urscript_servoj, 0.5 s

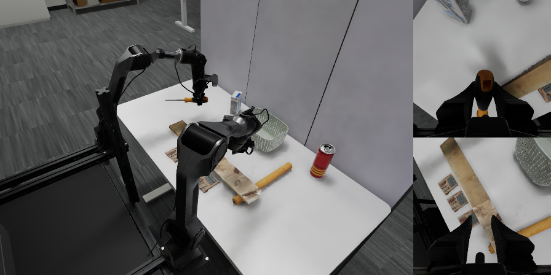R joints 18 97 -65 28 54 -56, 305 -112 140, 5 44 -90, 86 -48 -19, 37. L joints -6 118 -97 0 68 36, 431 254 109, 5 -1 -100, -62 -78 -2, 34. Camera -171 -643 840, 43 61 -67, 82 -58 1
servoj([0.3224, 1.6890, -1.1392, 0.4900, 0.9479, -0.9734]) # right
rq_move(161) # right
servoj([-0.1109, 2.0584, -1.6896, -0.0072, 1.1927, 0.6257]) # left
rq_move(169) # left

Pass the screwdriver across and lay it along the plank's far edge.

servoj([0.4236, 1.7888, -1.2260, 0.6436, 0.8486, -1.2658]) # right
rq_move(162) # right
servoj([-0.1569, 2.0371, -1.6466, -0.0036, 1.1893, 0.2894]) # left
rq_move(218) # left
